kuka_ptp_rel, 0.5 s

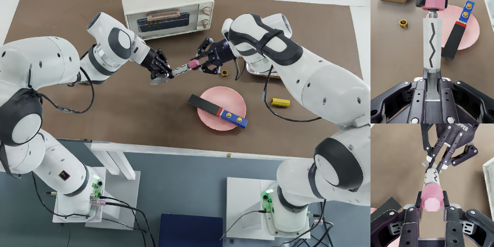R joints -2 -15 32 -137 71 130 -130, 395 -13 192, -2 74 -67, 91 30 30, 28. L joints -40 -12 7 -144 -60 136 104, 389 77 123, -5 -68 -73, -100 -1 7, 17. Camera -223 -1 1111, 38 1 -92, 7 -100 2

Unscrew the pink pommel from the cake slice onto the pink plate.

R: PTP_REL {A1 0.22, A2 -1.11, A3 -1.36, A4 -0.18, A5 -0.85, A6 -1.49, A7 -11.55}
R: GRIP(0.2)
L: PTP_REL {A1 0.06, A2 0.12, A3 0.04, A4 0.32, A5 0.91, A6 -0.57, A7 -0.62}
L: GRIP(0.0)
